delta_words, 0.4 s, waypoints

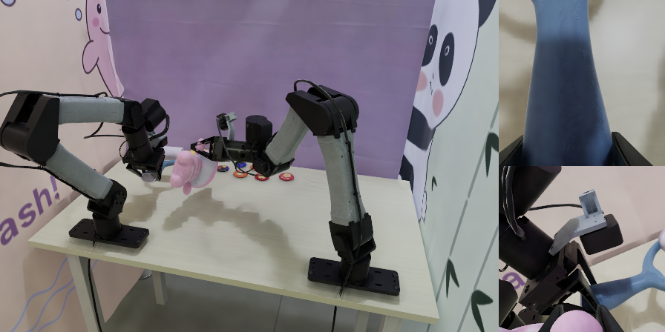R -142 474 978, -97 0 23, 20 46 87, 19. L -282 570 983, 7 94 32, 98 1 -22, 44. Camera 666, 0 48 88, 100 -1 0

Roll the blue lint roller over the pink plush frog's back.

R left 2 down 27 away 2 tipaway 34 tipright 9 close 7 L tipaway 0 close 7
